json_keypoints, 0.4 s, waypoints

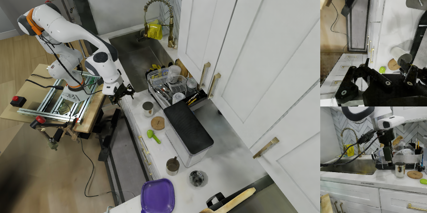R 475 -218 160, 20 -1 -98, 75 64 15, 83. Camera 796 -838 1092, -10 55 -83, 98 18 -1
{"arm": {"points": [450.7, -217.6, 277.1, 436.7, -251.6, 151.9, 513.6, -185.4, 167.4]}}

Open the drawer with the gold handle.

{"arm": {"points": [456.8, -297.7, 234.5, 455.2, -328.3, 110.9, 521.7, -277.7, 126.9]}}
